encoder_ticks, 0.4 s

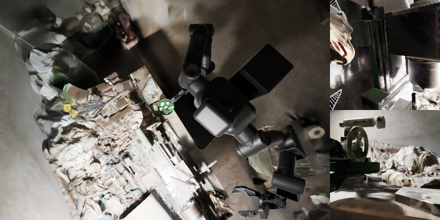R joints 77 -31 27 -125 -105 -37 61, 102 -224 59, 100 2 0, 0 1 -100, 21. L joints 42 28 82 -150 40 67 -61, 264 428 230, 74 -33 -58, -39 -92 2, 108. Camera 282 -90 1292, -9 -10 -99, -74 67 0
2929,1700,2350,629,849,1631,2740,21,2531,2368,2981,343,2503,2815,1351,108

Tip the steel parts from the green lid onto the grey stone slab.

2972,1633,2295,611,826,1637,2745,0,2531,2368,2981,343,2503,2815,1351,108
